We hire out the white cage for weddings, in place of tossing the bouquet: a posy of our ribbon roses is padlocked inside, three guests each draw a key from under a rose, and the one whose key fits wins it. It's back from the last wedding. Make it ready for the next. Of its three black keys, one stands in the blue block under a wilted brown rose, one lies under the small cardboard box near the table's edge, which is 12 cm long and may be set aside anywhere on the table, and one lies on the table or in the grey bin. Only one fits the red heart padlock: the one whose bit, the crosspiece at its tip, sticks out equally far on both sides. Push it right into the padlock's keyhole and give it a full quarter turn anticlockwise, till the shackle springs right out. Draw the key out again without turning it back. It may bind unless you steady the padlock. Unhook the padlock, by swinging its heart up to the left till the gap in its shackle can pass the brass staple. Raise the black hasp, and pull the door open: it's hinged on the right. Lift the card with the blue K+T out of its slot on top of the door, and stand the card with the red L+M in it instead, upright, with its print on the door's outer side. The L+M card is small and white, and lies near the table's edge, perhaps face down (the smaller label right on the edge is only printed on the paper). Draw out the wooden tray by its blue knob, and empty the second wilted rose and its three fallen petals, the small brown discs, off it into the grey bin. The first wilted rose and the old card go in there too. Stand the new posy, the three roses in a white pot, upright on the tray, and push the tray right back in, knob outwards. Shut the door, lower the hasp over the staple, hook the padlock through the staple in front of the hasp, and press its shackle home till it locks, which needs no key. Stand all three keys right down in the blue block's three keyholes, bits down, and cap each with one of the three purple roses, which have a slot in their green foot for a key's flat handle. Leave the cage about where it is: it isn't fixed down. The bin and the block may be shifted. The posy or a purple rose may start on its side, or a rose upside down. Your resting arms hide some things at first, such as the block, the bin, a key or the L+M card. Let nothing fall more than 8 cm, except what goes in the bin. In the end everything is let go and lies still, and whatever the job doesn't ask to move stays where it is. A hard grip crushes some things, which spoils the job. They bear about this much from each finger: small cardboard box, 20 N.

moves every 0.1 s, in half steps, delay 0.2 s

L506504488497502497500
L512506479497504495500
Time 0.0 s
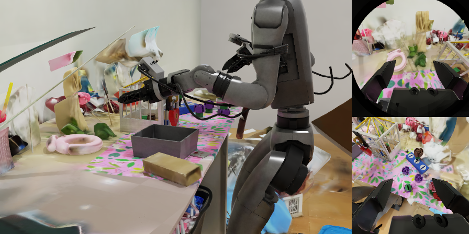C513 R544552629420560492491503600082e601538596 L468557542412531537539501592082e550550512

L529514446493506487500
L542520423490508482500
L551524400485512477500
L556524393486514474500
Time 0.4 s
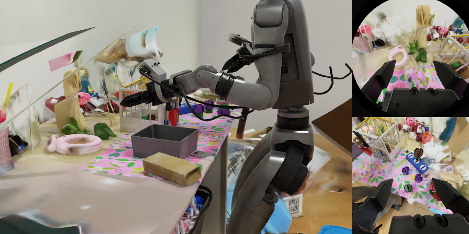C513 R544552629420560492491503600082e601538596 L471560537415536539542502591082e552549508

L556524387486514472500
L558522386486512474500
L556522383484512475500
L555524381484512475500
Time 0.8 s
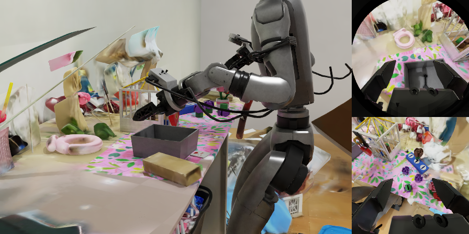C513 R544552629420560492491503600082e601538597 L482565518427554542551503586082e558544494

L552522377484512475500
L554522377485510477500
L549518382485510479500
L546516387483508481500
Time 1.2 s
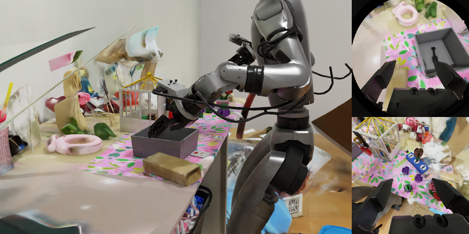C513 R544552629420560492491503600082e601538597 L493571500442569543560501580082e564535484

L535512402484506485500
L533510417487504487500
L521504438490502492500
L516500451490500494500
